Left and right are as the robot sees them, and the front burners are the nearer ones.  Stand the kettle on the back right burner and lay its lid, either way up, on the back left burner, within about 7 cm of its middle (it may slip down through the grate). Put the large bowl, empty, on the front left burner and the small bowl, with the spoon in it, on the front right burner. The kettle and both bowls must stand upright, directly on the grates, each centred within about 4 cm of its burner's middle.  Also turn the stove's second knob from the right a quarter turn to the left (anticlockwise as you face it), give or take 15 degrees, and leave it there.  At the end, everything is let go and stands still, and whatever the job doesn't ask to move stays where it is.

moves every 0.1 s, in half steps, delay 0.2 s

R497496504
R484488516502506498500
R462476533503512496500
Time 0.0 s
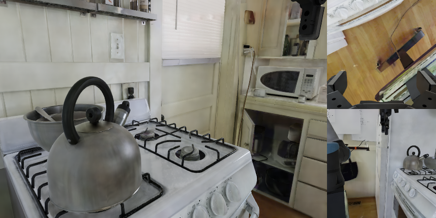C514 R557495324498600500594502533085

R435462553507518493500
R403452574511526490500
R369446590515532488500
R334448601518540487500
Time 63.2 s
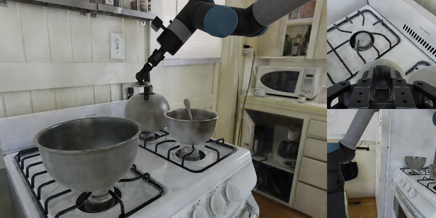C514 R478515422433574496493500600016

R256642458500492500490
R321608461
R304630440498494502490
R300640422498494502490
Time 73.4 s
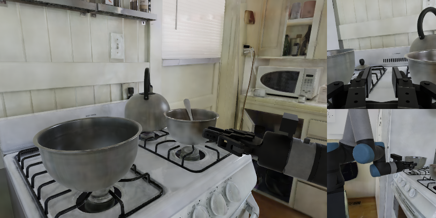C514 R528545367417494556555512583027

R584664408470522440500
R577634413472516445500
R565606425478510455500
R545572445484506468500
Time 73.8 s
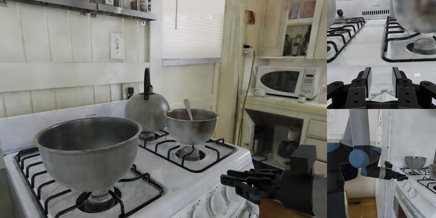C514 R539569357429524566569506572027

R527544464489502481500
R513524480494500489500
R507514489
R501508494
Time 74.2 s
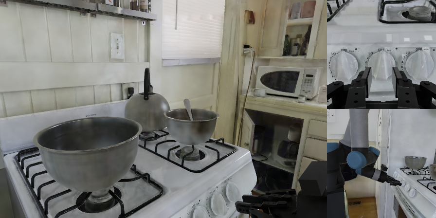C514 R545579350436539567572501569027

R499506496
R500504498
hold
hold
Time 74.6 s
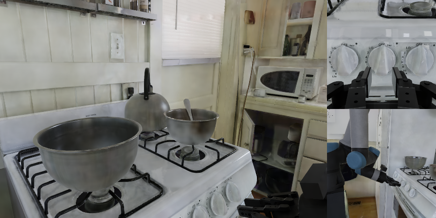C514 R545580349437541566572500569027

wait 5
R495502507498502502500
R488508514497504504500
R483512521495504507500
R479516523495504507500
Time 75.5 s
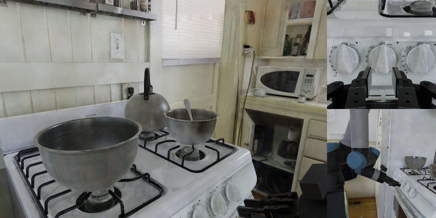C514 R545580350437541566572500569027

R477516525493504507500
R475518528493504507500
R475518528495504507500
R475518526495504505500
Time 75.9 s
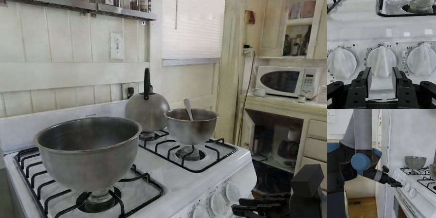C514 R543582352437541566573504568027

R475518526
R475518524
R477516521
R478514519
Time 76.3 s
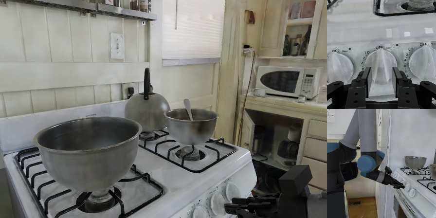C514 R540584356437540566574507567027

R484510514
R489508508
R494506503523486477500
R498504500544470454500
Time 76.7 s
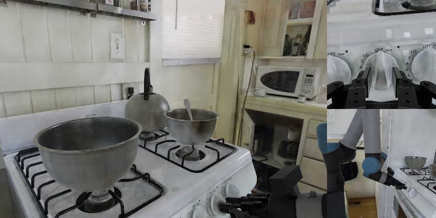C514 R537585358437541566575507566027

R500502498571454426500
R500502498590442405500
R500500498602434391500
R500502498610430384500
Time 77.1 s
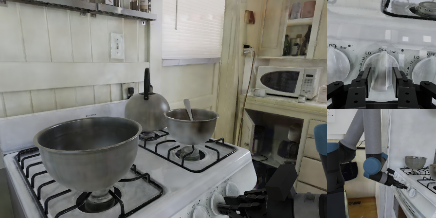C514 R537586359437540566567485573027

R500502498613428382500
R500500498615426380500
R500500498617424377500
R500500498618424375500
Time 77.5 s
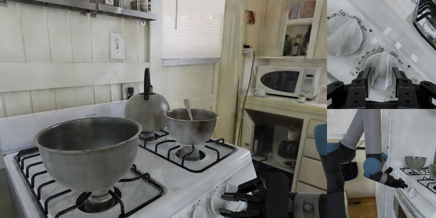C514 R537586359437540566527432568027

R502500500601436394500
R502500500583448414500
R500500500556464440500
R500500500535478463500
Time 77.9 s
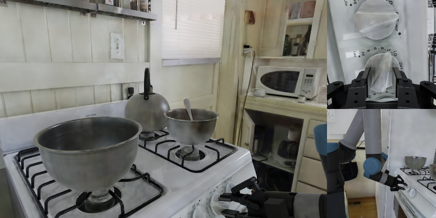C514 R537586359437541566474409531027

R507496493518488481500
R513492488509494491500
R512492486503498496500
R514490484502500498505
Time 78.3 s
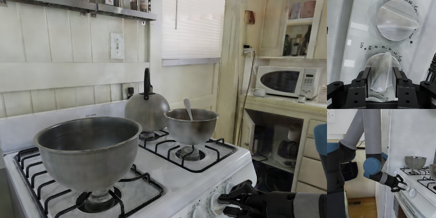C514 R537586359437541566454412510027

R516488482502500500505
R516488484500500500505
R518484481500500500522
R519480479500500500518
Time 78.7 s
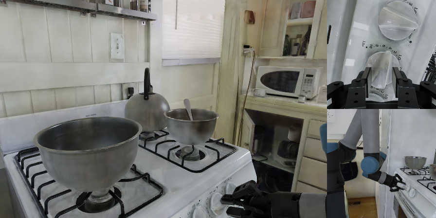C514 R538585357437541566453412509027

R519478477500500500536
R521476475500500500536
R521476475500500500540
R523474475500500500536
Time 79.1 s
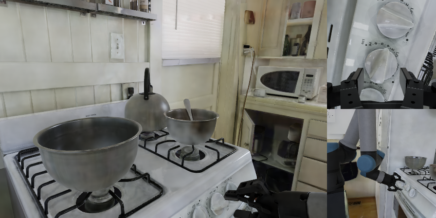C514 R541583355437540566453412509047

R517480479500500500522
R512486484500500500518
R507492491
R505496493
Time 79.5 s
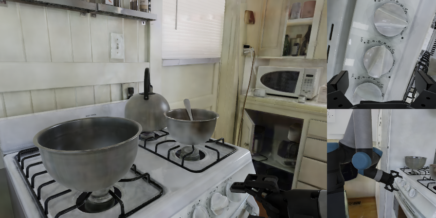C514 R543580353437540566453412509083

R503498496
R501500496
hold
hold
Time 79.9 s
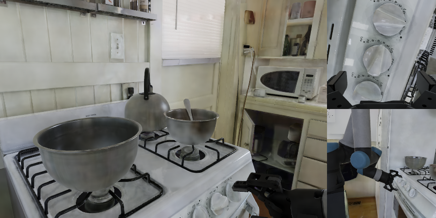C514 R544579352437540566453412509085

hold
hold
hold
hold
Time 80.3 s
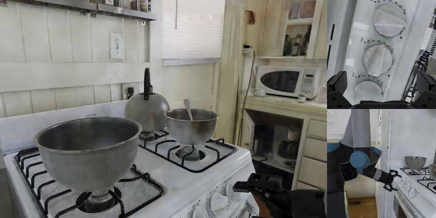C514 R544579352437540566453412509085

hold
hold
hold
hold
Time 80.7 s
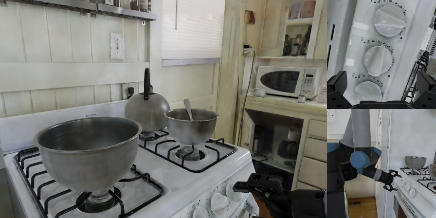C514 R544579351437540566453412509085

hold
hold
hold
hold
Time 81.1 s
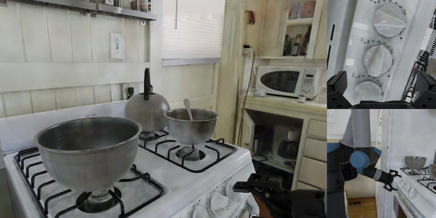C514 R544579351437540566453412509085

done
